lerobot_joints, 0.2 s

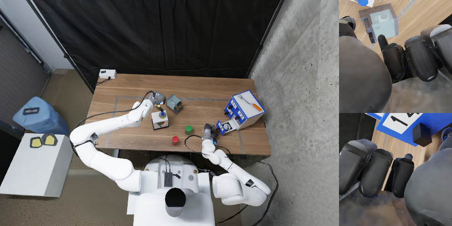R joints -70 -56 -27 -133 -118 10 56, 449 -310 63, 38 -86 -34, -92 -40 1, 59, tips -65 -131 229, -61 -202 229, -27 -140 130, -8 -146 122, 9 -152 116. L joints -25 67 90 -137 9 41 -28, 531 98 251, -1 0 -100, 100 -8 -1, 42, tips -63 146 219, -63 199 219, -28 152 127, -8 157 118, 9 162 111. Camera -86 39 1314, 47 1 -88, 3 -100 1
{"right_j1.pos": -70.2, "right_j2.pos": -56.0, "right_j3.pos": -27.0, "right_j4.pos": -132.6, "right_j5.pos": -117.8, "right_j6.pos": 10.3, "right_j7.pos": 56.3, "right_grip.pos": 61, "right_thumb_x.pos": -65.2, "right_thumb_y.pos": -131.0, "right_thumb_z.pos": 229.4, "right_index_x.pos": -61.0, "right_index_y.pos": -202.0, "right_index_z.pos": 228.7, "right_middle_x.pos": -27.3, "right_middle_y.pos": -139.8, "right_middle_z.pos": 130.4, "right_ring_x.pos": -7.8, "right_ring_y.pos": -146.3, "right_ring_z.pos": 121.7, "right_little_x.pos": 8.9, "right_little_y.pos": -151.5, "right_little_z.pos": 115.9, "left_j1.pos": -25.3, "left_j2.pos": 67.1, "left_j3.pos": 89.9, "left_j4.pos": -136.5, "left_j5.pos": 8.5, "left_j6.pos": 40.6, "left_j7.pos": -28.2, "left_grip.pos": 44, "left_thumb_x.pos": -62.9, "left_thumb_y.pos": 145.8, "left_thumb_z.pos": 219.0, "left_index_x.pos": -63.3, "left_index_y.pos": 198.9, "left_index_z.pos": 219.3, "left_middle_x.pos": -27.8, "left_middle_y.pos": 151.7, "left_middle_z.pos": 126.7, "left_ring_x.pos": -8.4, "left_ring_y.pos": 157.4, "left_ring_z.pos": 117.7, "left_little_x.pos": 9.2, "left_little_y.pos": 162.1, "left_little_z.pos": 111.3}

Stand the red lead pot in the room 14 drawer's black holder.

{"right_j1.pos": -69.8, "right_j2.pos": -55.8, "right_j3.pos": -27.5, "right_j4.pos": -136.3, "right_j5.pos": -116.8, "right_j6.pos": 12.4, "right_j7.pos": 57.6, "right_grip.pos": 64, "right_thumb_x.pos": -65.1, "right_thumb_y.pos": -131.1, "right_thumb_z.pos": 229.4, "right_index_x.pos": -60.9, "right_index_y.pos": -201.8, "right_index_z.pos": 228.7, "right_middle_x.pos": -27.3, "right_middle_y.pos": -139.9, "right_middle_z.pos": 130.3, "right_ring_x.pos": -7.8, "right_ring_y.pos": -146.3, "right_ring_z.pos": 121.7, "right_little_x.pos": 8.9, "right_little_y.pos": -151.5, "right_little_z.pos": 115.9, "left_j1.pos": -25.3, "left_j2.pos": 67.1, "left_j3.pos": 89.9, "left_j4.pos": -136.5, "left_j5.pos": 8.5, "left_j6.pos": 40.6, "left_j7.pos": -28.2, "left_grip.pos": 46, "left_thumb_x.pos": -62.8, "left_thumb_y.pos": 146.2, "left_thumb_z.pos": 219.0, "left_index_x.pos": -63.2, "left_index_y.pos": 198.7, "left_index_z.pos": 219.3, "left_middle_x.pos": -27.8, "left_middle_y.pos": 151.7, "left_middle_z.pos": 126.7, "left_ring_x.pos": -8.4, "left_ring_y.pos": 157.4, "left_ring_z.pos": 117.7, "left_little_x.pos": 9.2, "left_little_y.pos": 162.1, "left_little_z.pos": 111.3}
